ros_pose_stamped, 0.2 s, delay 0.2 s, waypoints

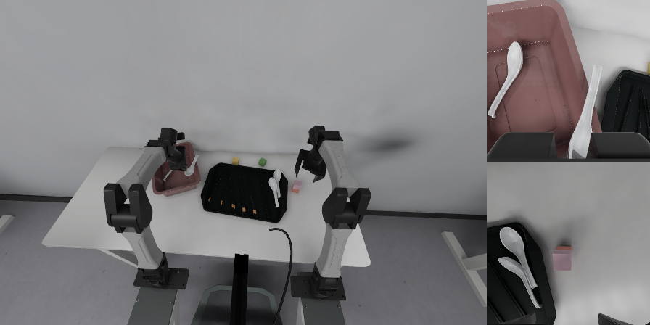R 400 -271 166, 17 -2 -98, -31 -95 -4, 74. L 427 289 140, 47 -7 -88, 11 -98 14, 5. Camera -100 -10 883, 62 2 -78, 6 -100 2
right_pose: {position: {x: 0.4004, y: -0.2712, z: 0.1661}, orientation: {x: -0.984, y: 0.157, z: -0.087, w: 0.004}}
right_gripper: {position: 0.0740}
left_pose: {position: {x: 0.4273, y: 0.2887, z: 0.1397}, orientation: {x: 0.966, y: 0.073, z: 0.241, w: 0.054}}
left_gripper: {position: 0.0046}

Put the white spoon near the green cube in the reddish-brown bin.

right_pose: {position: {x: 0.3997, y: -0.2712, z: 0.1652}, orientation: {x: -0.984, y: 0.157, z: -0.085, w: 0.003}}
right_gripper: {position: 0.0737}
left_pose: {position: {x: 0.4234, y: 0.3225, z: 0.1617}, orientation: {x: 0.955, y: 0.112, z: 0.271, w: 0.047}}
left_gripper: {position: 0.0000}
